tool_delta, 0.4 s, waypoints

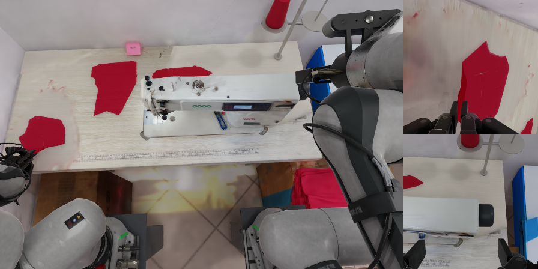R 285 497 322, -1 88 48, 100 -4 8, 89. L -611 856 226, -2 73 68, -12 -68 73, 9. Camera 896, 1 94 33, 100 -1 0

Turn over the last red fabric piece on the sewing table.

R500500500500500500501 L502499502501500500491
